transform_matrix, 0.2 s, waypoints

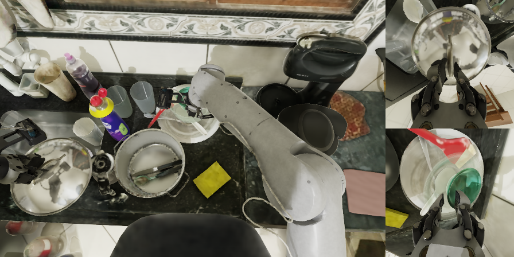R 576 19 102, 27 24 -93, 96 -12 25, 26. L 298 418 211, 21 -14 -97, -57 -82 0, 13. Camera 186 -9 804, 40 2 -92, 4 -100 0
right matrix: 0.050 0.962 0.267 0.576 0.965 -0.116 0.237 0.019 0.259 0.245 -0.934 0.102; gripper: 0.026
left matrix: 0.798 -0.566 0.207 0.298 -0.548 -0.824 -0.142 0.418 0.251 0.000 -0.968 0.211; gripper: 0.013

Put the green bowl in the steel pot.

right matrix: 0.050 0.963 0.265 0.576 0.965 -0.115 0.235 0.022 0.256 0.244 -0.935 0.095; gripper: 0.027
left matrix: 0.799 -0.565 0.207 0.298 -0.547 -0.825 -0.141 0.419 0.250 0.000 -0.968 0.211; gripper: 0.000
